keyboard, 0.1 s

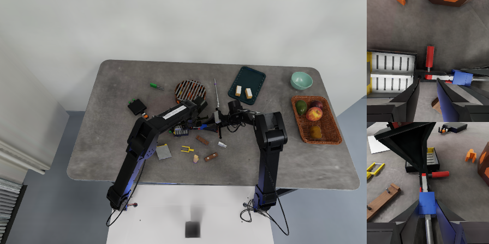R 133 964 515, -86 51 -2, -1 2 100, 24. L 60 939 503, 9 97 22, 97 -14 20, 24. Camera 979, 2 87 49, 100 -2 0

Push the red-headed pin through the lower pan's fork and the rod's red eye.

R> x24 L> a1 r1 s1 k1 q4 l1 z42
